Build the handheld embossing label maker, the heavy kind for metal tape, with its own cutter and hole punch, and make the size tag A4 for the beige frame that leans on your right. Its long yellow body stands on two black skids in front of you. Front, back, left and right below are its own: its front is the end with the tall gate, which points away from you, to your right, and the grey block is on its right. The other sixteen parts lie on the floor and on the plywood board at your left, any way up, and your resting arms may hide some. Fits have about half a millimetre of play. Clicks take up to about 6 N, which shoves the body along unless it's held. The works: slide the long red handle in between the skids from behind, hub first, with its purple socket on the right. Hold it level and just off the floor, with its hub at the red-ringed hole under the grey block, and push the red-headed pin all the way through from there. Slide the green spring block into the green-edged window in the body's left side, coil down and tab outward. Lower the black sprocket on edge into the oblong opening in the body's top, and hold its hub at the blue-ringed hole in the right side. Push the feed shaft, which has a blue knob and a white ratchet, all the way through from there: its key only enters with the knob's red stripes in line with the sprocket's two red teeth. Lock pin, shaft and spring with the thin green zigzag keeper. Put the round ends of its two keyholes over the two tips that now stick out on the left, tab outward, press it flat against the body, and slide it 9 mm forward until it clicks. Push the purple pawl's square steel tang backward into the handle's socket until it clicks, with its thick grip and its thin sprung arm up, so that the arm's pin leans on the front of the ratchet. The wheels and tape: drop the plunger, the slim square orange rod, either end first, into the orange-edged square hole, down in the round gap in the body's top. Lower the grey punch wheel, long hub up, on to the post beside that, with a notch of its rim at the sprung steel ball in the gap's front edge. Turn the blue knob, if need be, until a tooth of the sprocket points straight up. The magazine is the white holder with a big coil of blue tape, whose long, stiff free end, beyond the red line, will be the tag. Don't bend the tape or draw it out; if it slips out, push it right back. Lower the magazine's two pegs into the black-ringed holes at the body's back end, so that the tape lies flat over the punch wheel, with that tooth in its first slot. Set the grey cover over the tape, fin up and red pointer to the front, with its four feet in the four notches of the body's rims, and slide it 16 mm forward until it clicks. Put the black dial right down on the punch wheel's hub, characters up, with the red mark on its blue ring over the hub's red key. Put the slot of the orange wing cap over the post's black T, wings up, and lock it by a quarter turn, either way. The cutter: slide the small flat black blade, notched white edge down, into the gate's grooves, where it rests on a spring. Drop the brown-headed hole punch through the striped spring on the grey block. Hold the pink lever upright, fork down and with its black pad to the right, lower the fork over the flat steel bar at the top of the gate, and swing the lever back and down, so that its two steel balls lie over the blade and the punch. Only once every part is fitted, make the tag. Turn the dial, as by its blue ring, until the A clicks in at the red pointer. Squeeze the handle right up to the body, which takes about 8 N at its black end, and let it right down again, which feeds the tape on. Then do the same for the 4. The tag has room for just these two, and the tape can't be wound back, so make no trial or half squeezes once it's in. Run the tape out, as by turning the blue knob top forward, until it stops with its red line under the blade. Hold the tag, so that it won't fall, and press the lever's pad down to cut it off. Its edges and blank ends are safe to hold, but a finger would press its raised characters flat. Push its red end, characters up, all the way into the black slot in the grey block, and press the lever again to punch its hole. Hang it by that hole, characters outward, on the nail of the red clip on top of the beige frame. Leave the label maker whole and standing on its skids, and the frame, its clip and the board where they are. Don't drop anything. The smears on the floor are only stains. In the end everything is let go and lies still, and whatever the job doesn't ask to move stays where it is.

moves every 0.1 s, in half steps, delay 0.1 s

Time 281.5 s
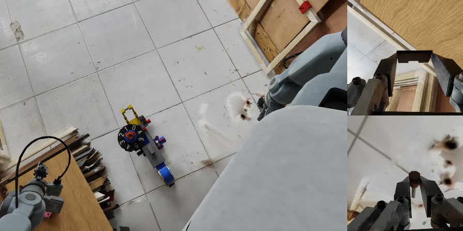C571 R588780349501600504411499546013e616621352 L384761288479582554472548417042e412627197

R362470513467518524490 L572482551538474445490
R363472517470520524490 L574486550537472446490
R366476514470520524490 L575486551535470448490
R362476513470520526490 L575488549535468448490
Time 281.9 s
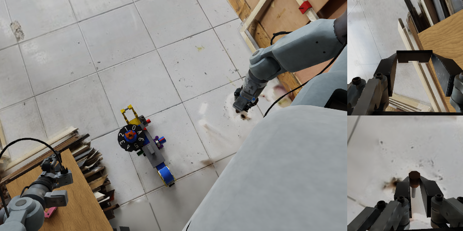C571 R559774348484597480419498558013e615626352 L400757300496569572512572432042e414635190

R366478514473522526490 L577488550534464449490
R366478514473522526490 L578490548531462450490
R366480511473522529490e487590479 L584490548528458450490
R365482516474522531490e479596475 L584490551525456450490
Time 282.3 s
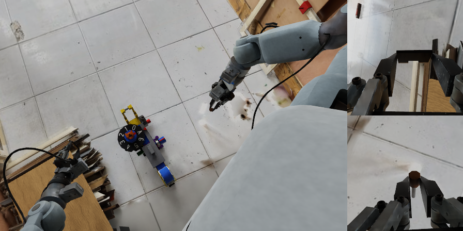C571 R531769348461585464428497570013e612640349 L414754311495552586555573459042e418646187

R367482513474522531490 L589490554522456450490
R367482513476522532490 L589490554521454451490
R365484513477524533490 L589490554515450451490
R367486510477522533490 L591492552513450451490
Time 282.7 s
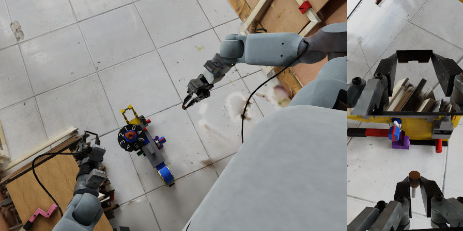C571 R503765348437565457441496580013e605658345 L430752322480543588585552494042e425660190

R369486508476522535490 L591486555508450453490
R367486513477522533490 L588492552504448452490
R425496512486514517490 L590488557498448452490
R479502511496506504490 L589492554496448452490
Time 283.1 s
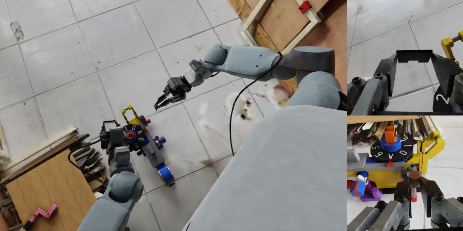C571 R479762347421543457451498587013e594672340 L447750334463551577593521531042e437675199

R505504513 L577502550496454458490
R502500504 L566522540493460463490
L527544518494478480490
Re503506491 L507554504498494493490
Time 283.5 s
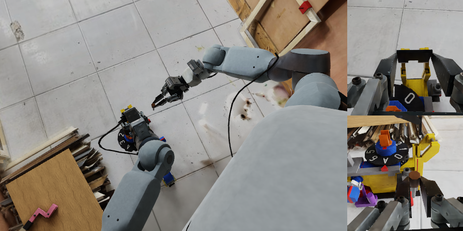C571 R479762349420544458452498588013e592674339 L461751344459563566585499553042e450686210

Re503506491 L488544489
L500520492
L506502500
L506502500
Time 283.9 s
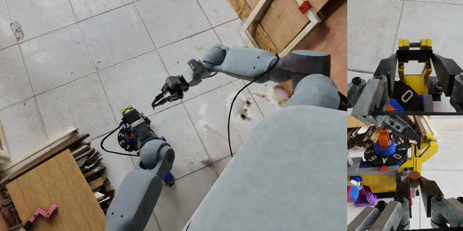C571 R479762349420544458452497588013e592674339 L458756343458563565584500555042e452687211

L504502498
L504502498
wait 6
L503502500
L503504500497500500490
L503510500
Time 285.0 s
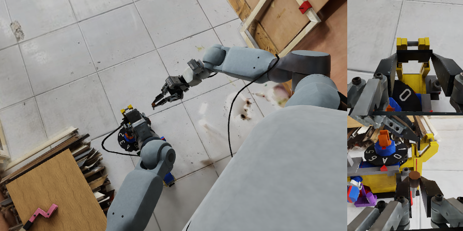C571 R479762349420543458452498588013e592674339 L460757343458564565584500554042e453687211

L500512500
L497512497
L499508499
L499506499
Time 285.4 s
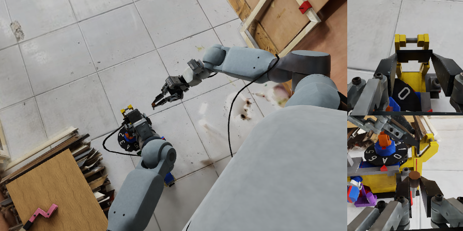C571 R479762349420543458452498588013e592674339 L460759342458564564584501554042e453688212

L500506500
L500504500
hold
hold
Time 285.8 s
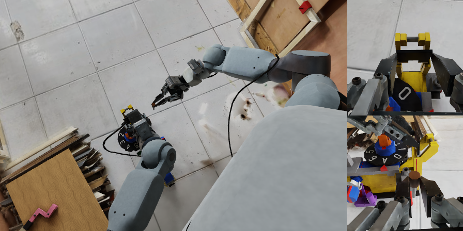C571 R479762349420543458452498588013e592674339 L459759342458564564584501554042e454688212

hold
L500510500
L500516500
L501514499
L501514499
L501516499
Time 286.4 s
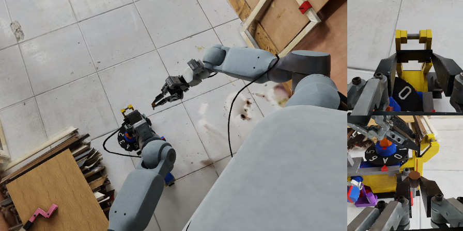C571 R479762349420543458452498588013e592674339 L459761343458564564584501554042e454688212

L501516499
L500514497
L501514499
L501510499
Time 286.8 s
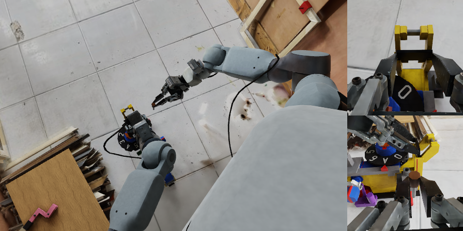C571 R479762349420543458452498588013e592674339 L459764343458564564584501554042e455688212

L501506499
hold
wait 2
R477478484503498497490 L501502499500500500514
R454454465504496496490 L501502499500500500508
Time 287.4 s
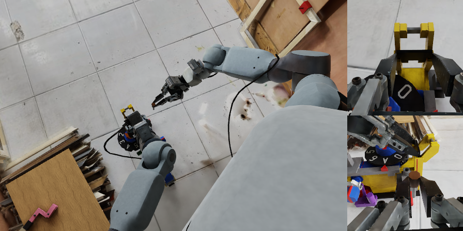C571 R479762348421545459453498588013e593674339 L459764343458564564584501554042e455688213

R439450451507492498490 L501502499500500500506
R442470445508492497490
R465502464506496497490 L504484487
R484520482 L513470474
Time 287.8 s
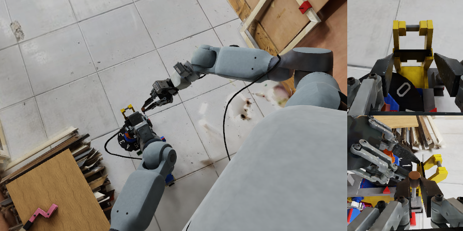C571 R468756340424549458449495586013e593673340 L460764342458564564584501555049e454688211

R500522497 L516460471504508501510
R504514501 L512456476509514503510
R503502500 L501472482507514504536
L497486494506510503531
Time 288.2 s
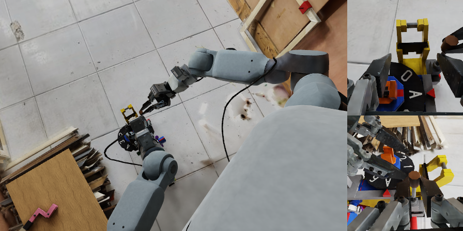C571 R468759340424549458450495586013e591674339 L463758336462562569588500548066e450686203

L493494490511520505534
L487496482517530508519
L478508463523544511511
L480508460530554509500
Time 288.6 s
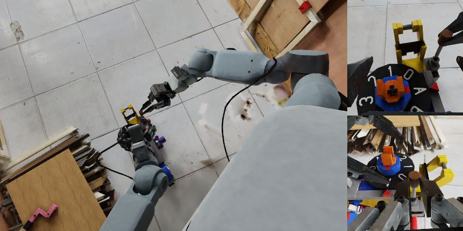C571 R468759340424549458449495586013e591674339 L464756333478550584596498527100e444681195

L469524449529554508500
L469528451530556506500
L466532454531556502500
L456542450528554499500
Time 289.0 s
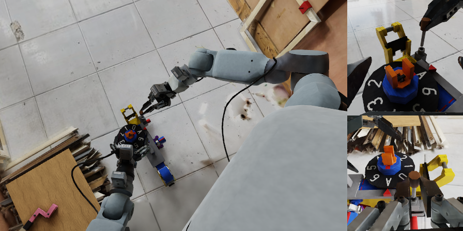C571 R468759340424549458449495586013e592674339 L464759322518526595598496482101e438676189

L457534470514528502500
L462522491502502507500e509510508
L487500502e505504494
L497496503
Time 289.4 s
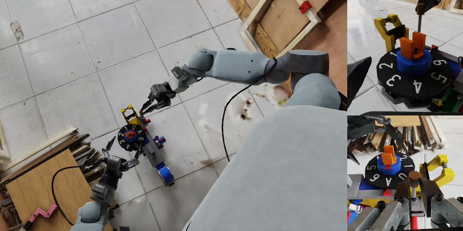C571 R468759340424549458449495586013e592674339 L459764318529521593596499471101e439677193

L496498502
L496498502
L496498502
L496498502
L496498502
L496498502
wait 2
R500504500
R500506500
R500508500
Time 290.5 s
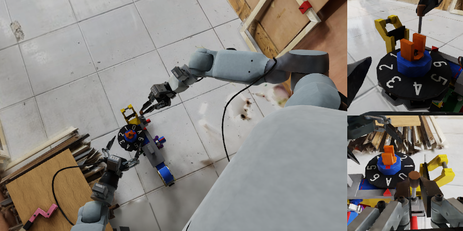C571 R469759340424549458449495586013e591674339 L459764318529521594596499471101e439678193

R499506499
R499506499
R497506500
R499506499
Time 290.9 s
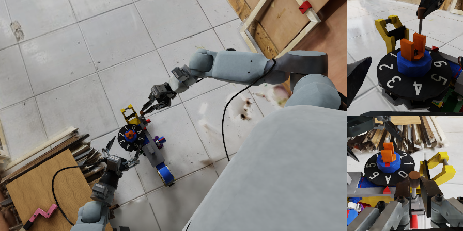C571 R468760340424549458449495586013e591675339 L459764318529521594596499471101e439678193

R499506499
R499506499
hold
hold
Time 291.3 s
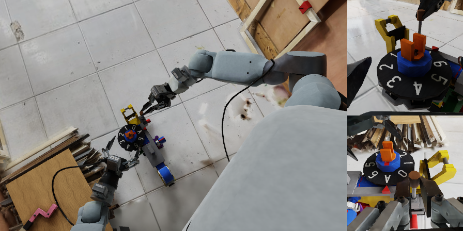C571 R468761340424549458449495586013e590675339 L459764318529521594596499471101e439678193

hold
hold
R500500497
hold
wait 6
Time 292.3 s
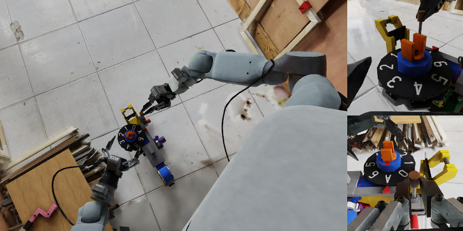C571 R468761340424549458449495586013e590675339 L459764318529521594596499471101e439678193

hold
R500504500
R499506501
R499510501
R499512501
R500508500
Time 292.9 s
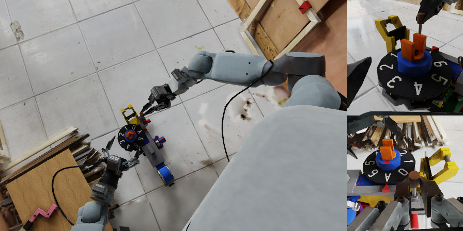C571 R468763340424549458449495586013e590676338 L459764318529521594596499471101e439678193

R500504500
R499504501
R499506501
R499504501
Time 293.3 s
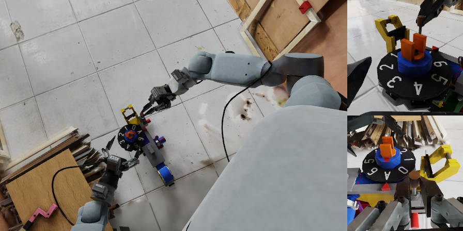C571 R468764340424549458449495586013e589676338 L459764318529521594596499471101e439678193

hold
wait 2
R499508501497500500490
R499514501
R499512501
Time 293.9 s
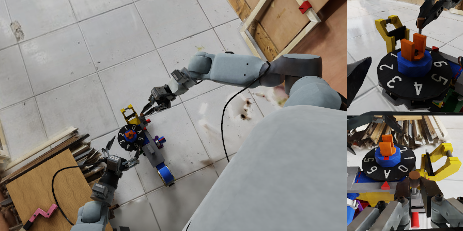C571 R468766340424549457449496586013e588677338 L459764318529521594596499471101e439678193

R499510501
R499512501
R499514501
R499512501
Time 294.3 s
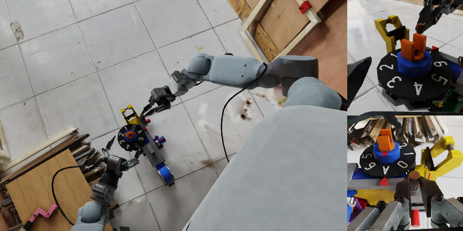C571 R468768340424549457449497586013e586678337 L459764318529521594596499471101e439678193

R499510501
R499506501
hold
hold
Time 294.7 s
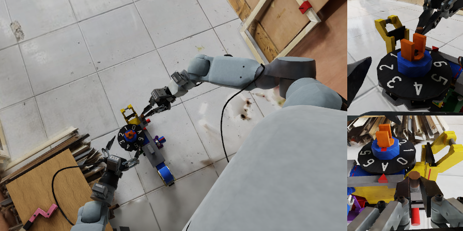C571 R468769340424549457449497586013e585679337 L459764318529521594596499471101e439677193

hold
R500500500500500500514 L462496462487502505472
R500500500500500500510 L421492423475502509472
R501500501500500500508 L395484404471502511460
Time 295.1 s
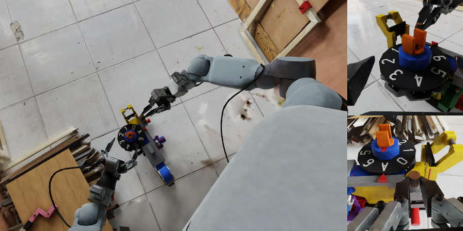C571 R468769340424549457449496586021e585679337 L450764310528531591596500471078e435672187

L412480409472504509466
R516488509 L418482412472506509469e473434436
R530476517 L412486409471506511482e480436443
R539448523491502489510 L404488412468504514492
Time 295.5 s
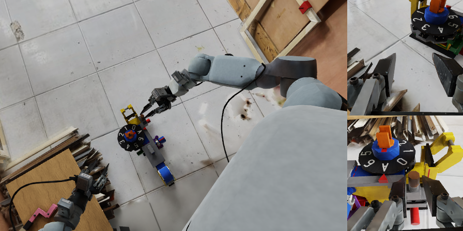C571 R470768341424549457449497586022e586677338 L434762293528550582595500468042e428658175

R537424519481504479510 L404490412464506515500
R527400512471504467509 L407494410459510517500
R527394506462504456500 L405496408458512518500
R521390506458504455500 L404496410458514521500
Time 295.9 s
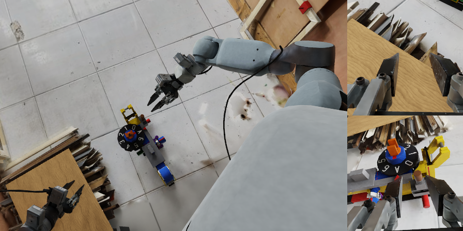C571 R478753344433556451455523586032e593668344 L414762274525573563593501463038e423645169

R522396512456506456500 L401498407457514523500
R524408512455508455500 L399498406454516525500
R527416512456508453500 L399498406453516527500
R529422516455508455500 L443498449474510514500
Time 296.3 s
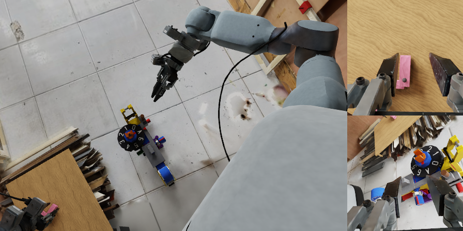C571 R484730345452556432477566571033e589657354 L391762251513595529587503451038e419637171

R527422518453508456500e435346595 L484498488493502502500
R527466518475504468500e453380568 L504504496
R523490513489502479500e471428536 L504502498
R519504515500502489500 L504502498
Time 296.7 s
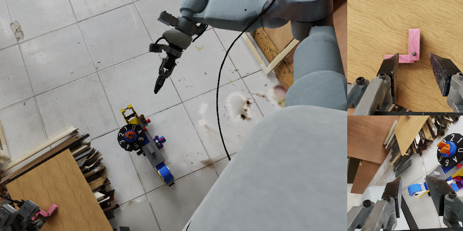C571 R486719347459549423492582556033e582643364 L389761250512596526586503450038e418635173

R509504505 L504502498
R504502498 L504502498
L504502498
hold
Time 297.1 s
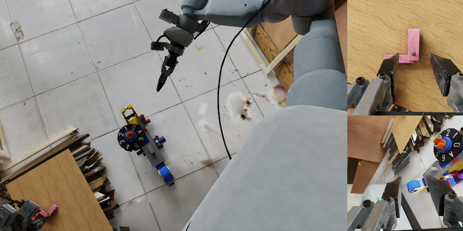C571 R487720348459550423494582557033e581640365 L389761249513596526586502450038e418635174

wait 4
L502518504
L504532507
L507536507501502501500
L504530504
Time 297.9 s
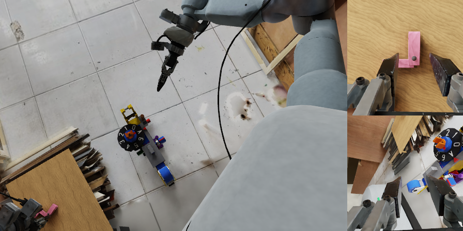C571 R487720348459550423494582557033e582639365 L390766251513596526586502449038e418637176

L503524503
L501512501
L501510501500500500490
L500514503500500500490
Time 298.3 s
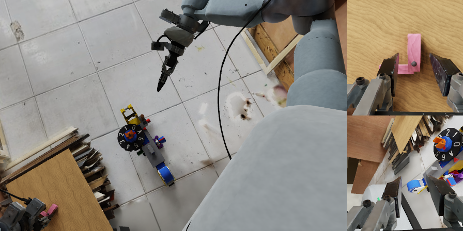C571 R487720348459550423494582557033e582640365 L390769251513596526586503449035e418639177

L503516503500500500493
L503516503
L503516503
L501510501501500499472
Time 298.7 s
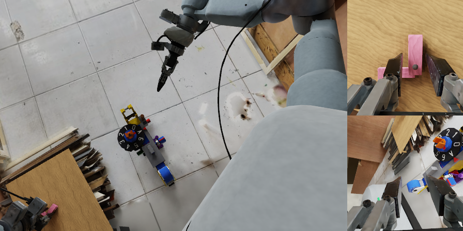C571 R487720348459550423494582557033e582640365 L391772252513596526586502449028e418641179

L500504500501500499472
L499502499500500500482
L501502499500500500485
L503500500500500500485
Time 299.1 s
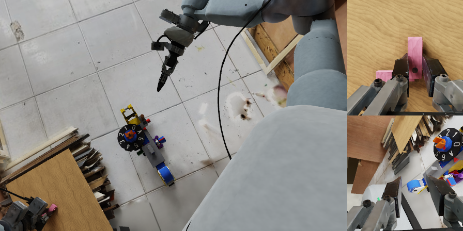C571 R487720348459550423494582557033e582640365 L391772252513596526586502449016e418641179

L503500500500500500485
L503494500
L500488500
L499450501
L496416502
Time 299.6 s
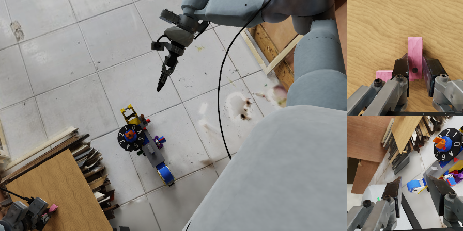C571 R487720348459550423494582557033e582640365 L391769251514596525586501450016e418639178

L496438507
L502476510
L506500503
hold
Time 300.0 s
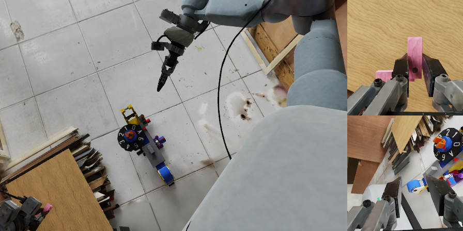C571 R487720348459550423494582557033e582640365 L391761252513596526586502449016e418635174

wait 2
L542488528503526503490
L585474558504552504490
L614464583507564504490
L613462584509564505490
